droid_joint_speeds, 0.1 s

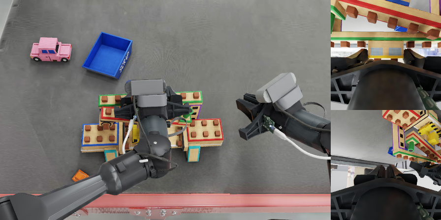R joints -14 64 -55 53 51 -69, 323 -215 243, 68 48 -56, -58 82 1, 0. L joints -56 103 -83 67 57 -91, 376 -5 199, 88 3 -47, -3 100 0, 63. Camera -6 -4 840, 46 -5 -88, -4 -100 3

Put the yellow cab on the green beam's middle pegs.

[0.00, 0.00, 0.00, 0.00, 0.00, 0.00, 1.00, 0.00, 0.00, -0.02, -0.02, 0.01, 0.03, 0.68]
